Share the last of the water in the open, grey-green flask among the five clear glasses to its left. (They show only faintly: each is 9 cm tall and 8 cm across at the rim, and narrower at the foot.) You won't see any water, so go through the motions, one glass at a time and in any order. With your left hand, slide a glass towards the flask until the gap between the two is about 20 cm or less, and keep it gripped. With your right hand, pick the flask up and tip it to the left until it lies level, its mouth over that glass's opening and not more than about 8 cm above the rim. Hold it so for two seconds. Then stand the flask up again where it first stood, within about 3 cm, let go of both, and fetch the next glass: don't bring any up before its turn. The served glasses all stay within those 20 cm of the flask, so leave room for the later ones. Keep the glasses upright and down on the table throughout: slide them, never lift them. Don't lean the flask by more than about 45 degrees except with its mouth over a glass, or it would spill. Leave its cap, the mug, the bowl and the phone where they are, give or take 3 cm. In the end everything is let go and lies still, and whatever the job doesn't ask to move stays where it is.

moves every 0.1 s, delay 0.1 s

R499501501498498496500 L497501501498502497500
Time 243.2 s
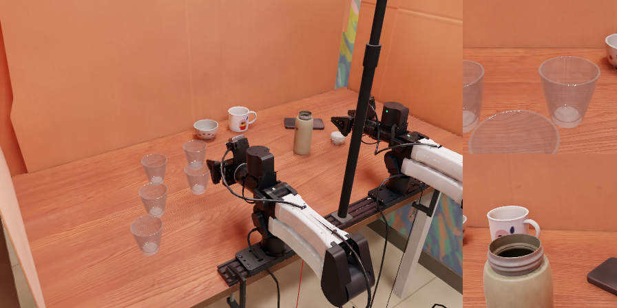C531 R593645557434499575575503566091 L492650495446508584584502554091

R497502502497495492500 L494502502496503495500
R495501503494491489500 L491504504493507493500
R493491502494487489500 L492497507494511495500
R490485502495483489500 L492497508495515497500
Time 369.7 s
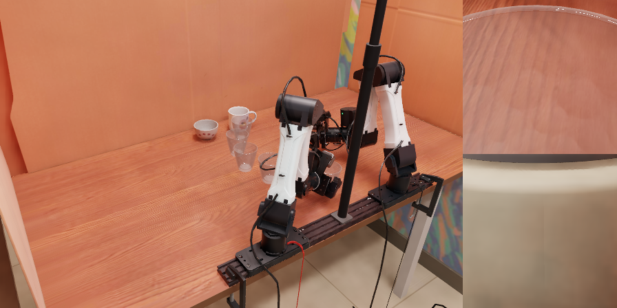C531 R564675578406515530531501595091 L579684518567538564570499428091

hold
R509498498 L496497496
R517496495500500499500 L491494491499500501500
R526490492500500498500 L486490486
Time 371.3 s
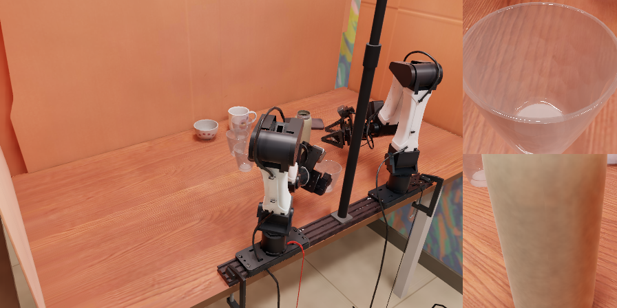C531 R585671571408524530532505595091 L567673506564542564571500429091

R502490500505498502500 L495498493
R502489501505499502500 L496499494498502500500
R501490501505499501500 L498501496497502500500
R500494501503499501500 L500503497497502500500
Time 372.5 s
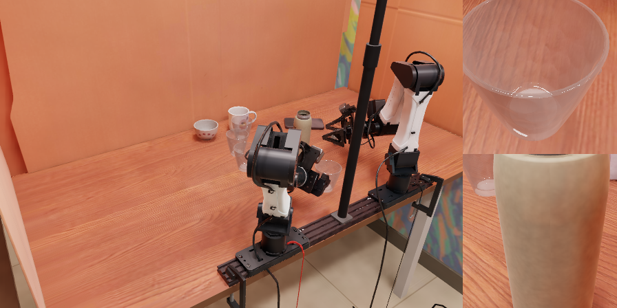C531 R585668570407521529530502595091 L565672503565544562569499428091

L500498503
L500497503
L500498502
hold
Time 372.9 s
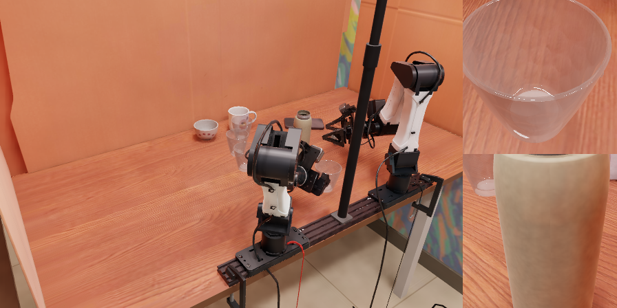C531 R585668570407521529530502595091 L565672504565544562569499428091

hold
hold
hold
hold
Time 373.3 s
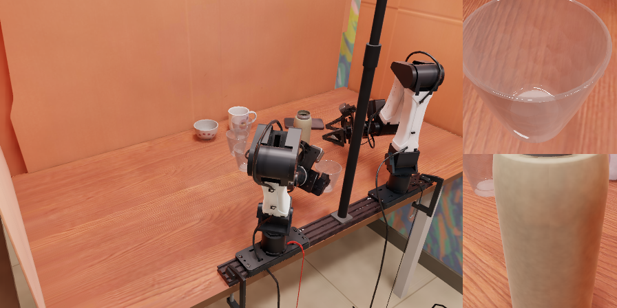C531 R585668570407521529530502595091 L565672504565544562569499428091

hold
hold
hold
hold
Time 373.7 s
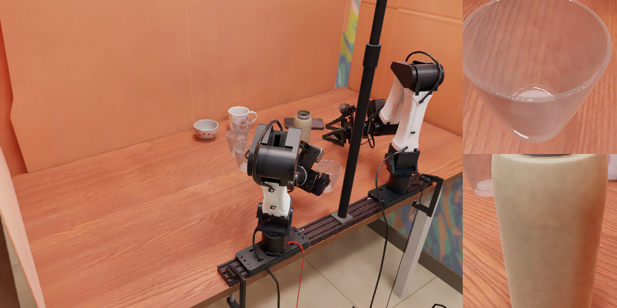C531 R585668571407521529530502595091 L565672504565544562569499428091

hold
hold
hold
hold
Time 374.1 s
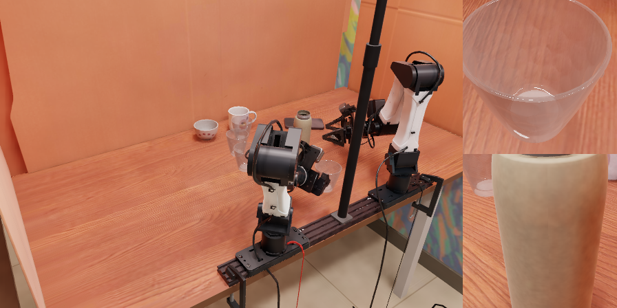C531 R585668571407521529530502595091 L565672504565544562569499428091

done
